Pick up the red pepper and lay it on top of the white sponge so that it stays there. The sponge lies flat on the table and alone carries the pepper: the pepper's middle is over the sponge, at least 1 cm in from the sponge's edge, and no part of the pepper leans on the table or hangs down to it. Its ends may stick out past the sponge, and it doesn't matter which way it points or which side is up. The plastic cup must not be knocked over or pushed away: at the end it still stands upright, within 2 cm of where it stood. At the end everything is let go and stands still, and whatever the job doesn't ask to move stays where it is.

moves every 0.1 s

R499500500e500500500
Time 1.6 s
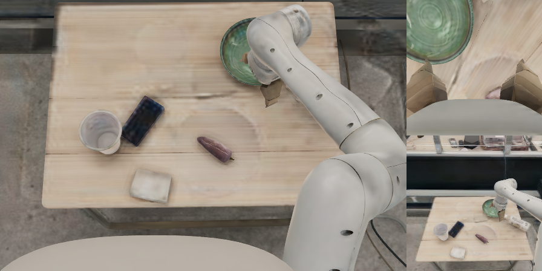C575 R541807371489599501546506411121e566701283

R498500498500503500500e499498499
R495500496500506500500e499497499
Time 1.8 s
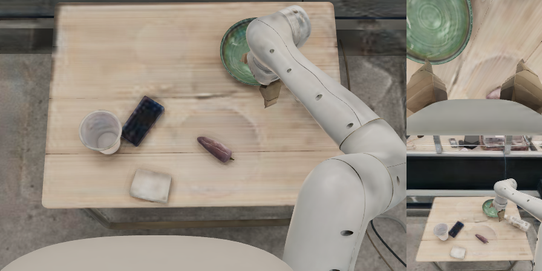C575 R541807370489599501543506410121e566701283

R492499494499507499500e498495498
R490499493499509499500e497493498
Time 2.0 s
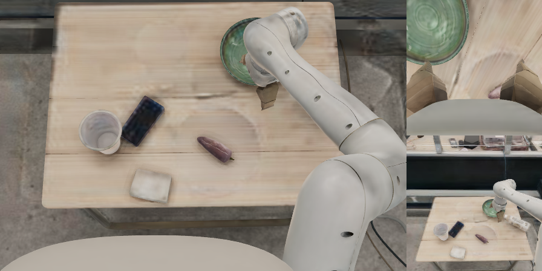C575 R539807369490599501537505407121e566700282

R487499491499511499500e496492498
R486498490499513499500e496490497
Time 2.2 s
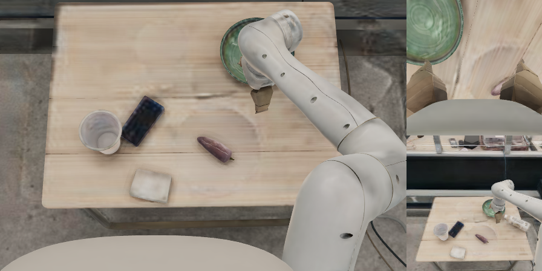C575 R537807366491600501528504404121e565699282

R485498488499515499500e496489496
R484499487499516499500e496488495
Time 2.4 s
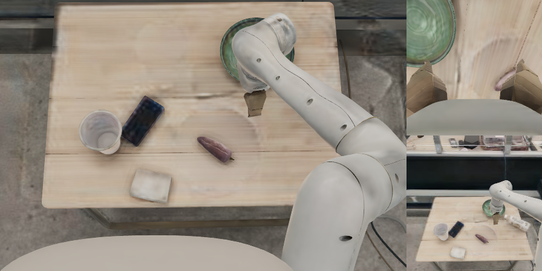C575 R535807363492600501516503401121e564697281

R484499485499517499500e496488495
R483499484499517499500e495487494
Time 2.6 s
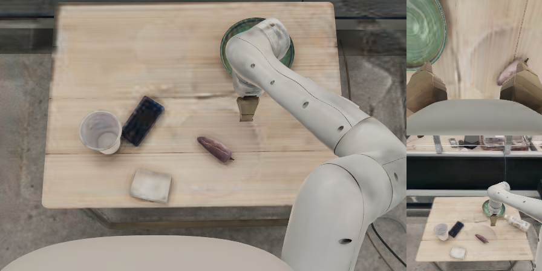C575 R532807360493600501502502400121e564695280

R484499483499518499500e495487494
R485499482500518499500e495487494
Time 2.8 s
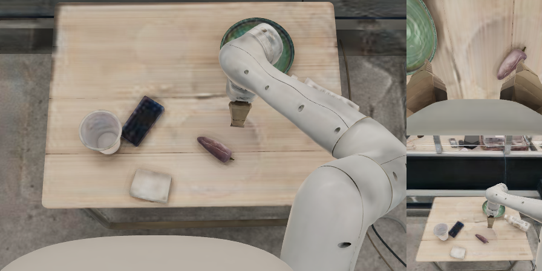C575 R529808356494600502488501401121e563692279

R486499481500518499500e496487493
R487499481499518499500e495488494
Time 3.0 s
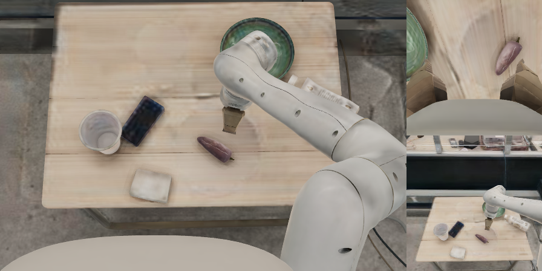C575 R527808352494600502477501403121e562690278

R488499482499517499500e495489495
R489500482499516499500e495489495
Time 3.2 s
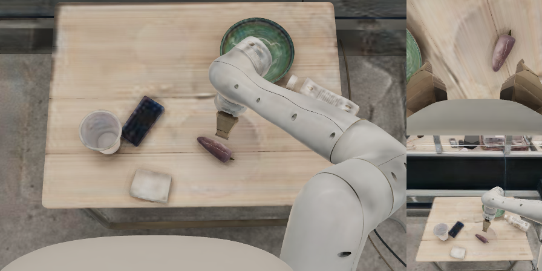C575 R524808347495600502461500408121e561688277

R490500483500515499500e496490495
R492500484500514499500e496491495
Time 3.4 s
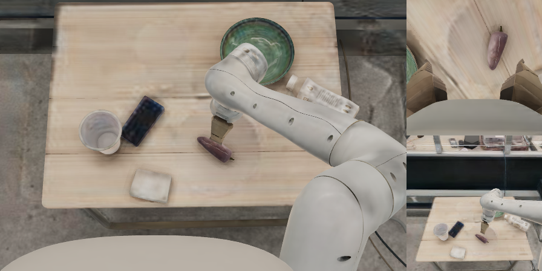C575 R522809343496600502451500413121e560686276

R493500486500512499500e496492496
R494500488499511499500e496493497
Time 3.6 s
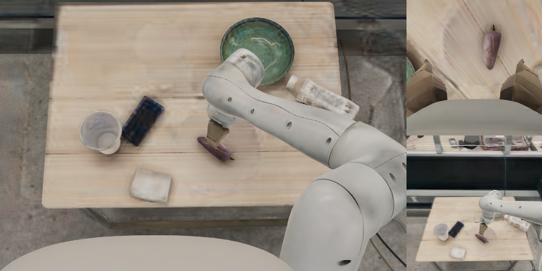C575 R521809340497600502443500418121e560685275

R495500490499509499500e497495498
R497500493500506499500e498496498
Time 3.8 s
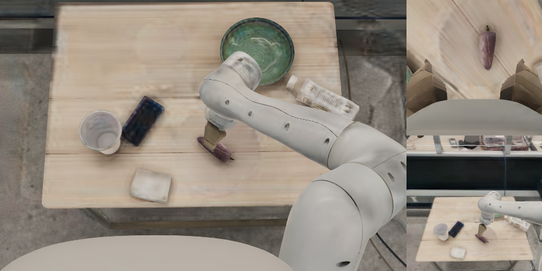C575 R520809338498600501438500422121e559684275

R498500496e499497498
R498499498e499498499
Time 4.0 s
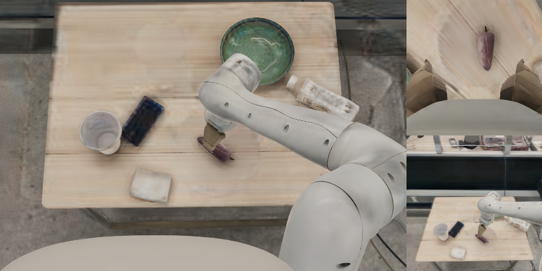C575 R520809338498600501437500422121e559683274

hold
hold
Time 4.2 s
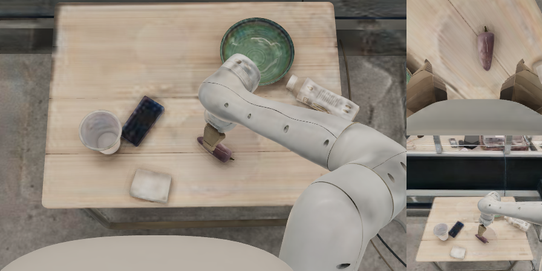C575 R520809337498600501437500422121e559683274

hold
hold
R495508495500500500460
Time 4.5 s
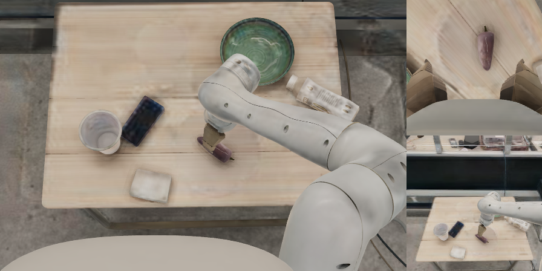C575 R520809337498600502437500422114e559683274

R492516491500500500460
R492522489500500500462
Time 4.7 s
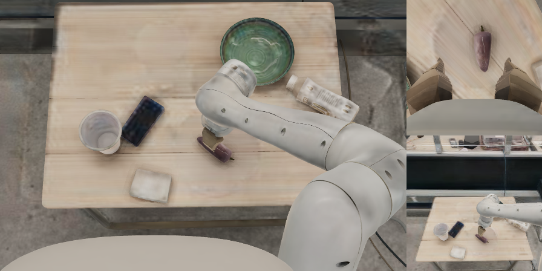C575 R519811336498600502437501423088e559683275

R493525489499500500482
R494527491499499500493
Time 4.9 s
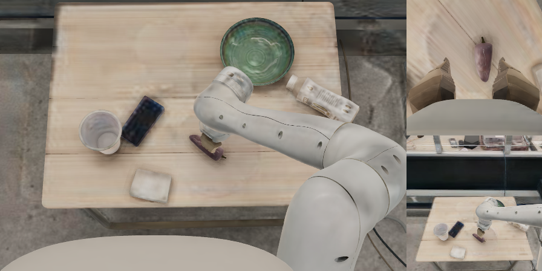C575 R517817334498600502437501423070e558686277

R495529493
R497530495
